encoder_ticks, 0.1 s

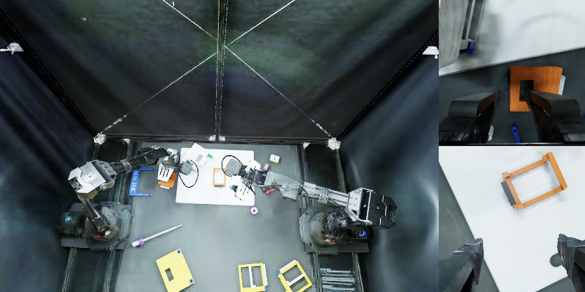R joints -20 -8 18 -6 47 9, 153 -71 217, 25 48 -84, 91 -42 4, 50. L joints 45 13 27 1 48 56, 255 225 23, 2 0 -100, -97 22 -2, 33. Camera -177 10 1254, 42 -2 -91, 2 -100 3
1820,1952,2257,1979,2579,2148,50,2557,2192,2357,2063,2595,2682,33

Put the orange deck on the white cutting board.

1820,1952,2257,1979,2579,2148,49,2554,2211,2367,2064,2577,2678,33
